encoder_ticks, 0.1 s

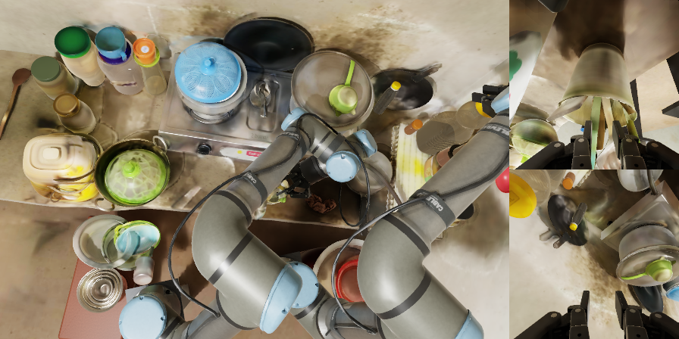R joints -149 -100 -68 -90 132 103, 343 -684 500, 63 21 -75, -37 93 -5, 33. L joints -142 -124 -77 -110 110 11, 281 -233 126, -12 68 -73, -95 -30 -11, 27. Camera 76 9 1203, 25 -16 -96, -21 -97 11
355,912,1275,1024,3546,3219,33,429,635,1170,796,3296,2168,27

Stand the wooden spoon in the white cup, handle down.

355,912,1275,1024,3546,3219,32,427,630,1180,791,3295,2167,27
